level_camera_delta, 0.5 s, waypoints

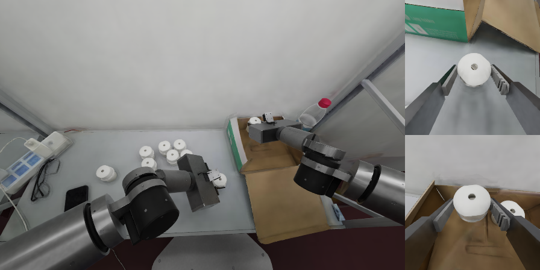R 231 483 367, -19 65 73, 97 2 23, 47. L 74 519 150, 63 74 23, 35 0 -94, 47. Camera 584, 3 84 54, 100 -4 0

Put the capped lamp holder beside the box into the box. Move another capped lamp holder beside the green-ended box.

R501542500501498499491 L498506500500500500492
